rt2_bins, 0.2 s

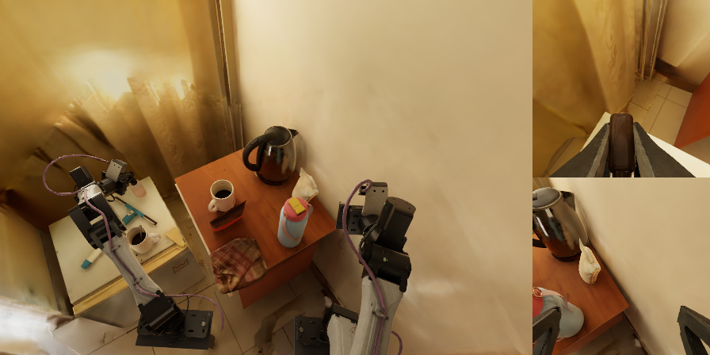R 273 -267 309, 82 3 -57, 2 -100 -2, 90. L 532 543 -15, 80 -33 -50, -41 -91 -6, 15. Camera -96 -27 1000, 54 1 -84, 5 -100 2

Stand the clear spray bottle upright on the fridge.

0 128 128 128 128 128 128 0 127 128 125 128 128 128 255
